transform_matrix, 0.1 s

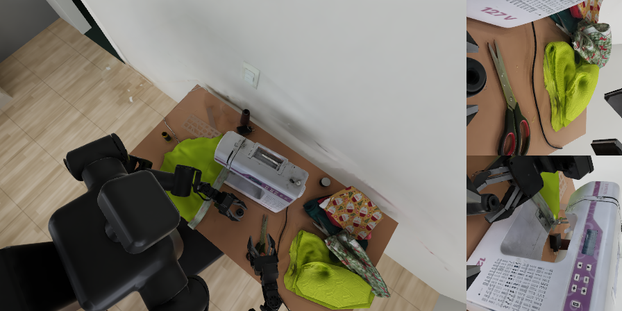R 264 -246 203, 42 79 -45, 88 -47 0, 59. L 264 -130 91, 33 -82 -47, -93 -38 0, 50. Camera 216 -133 1080, 17 23 -96, 82 -57 0
right matrix: 0.209 0.884 0.418 0.264 0.401 -0.468 0.788 -0.246 0.892 0.003 -0.452 0.203; gripper: 0.059
left matrix: 0.178 -0.926 0.334 0.264 -0.431 -0.379 -0.819 -0.130 0.885 0.002 -0.466 0.091; gripper: 0.050

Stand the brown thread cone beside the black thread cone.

right matrix: 0.208 0.884 0.419 0.264 0.401 -0.467 0.788 -0.246 0.892 0.004 -0.452 0.203; gripper: 0.060
left matrix: 0.178 -0.926 0.334 0.254 -0.430 -0.378 -0.820 -0.105 0.885 0.002 -0.466 0.103; gripper: 0.056
